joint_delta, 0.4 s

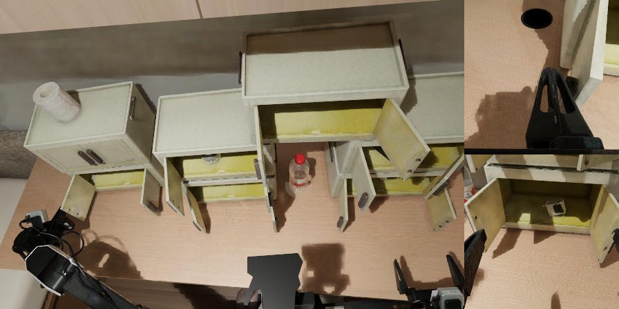R joints -1 0 -1 -3 2 -2, 131 -328 209, 100 1 -6, 1 -100 4, 111. L joints 58 135 -71 -47 -50 12, 388 716 127, 95 11 -29, 12 -99 3, 0. Camera 3 -5 1059, 49 12 -87, -3 -99 -16

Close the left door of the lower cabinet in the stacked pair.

L426425630445562497500
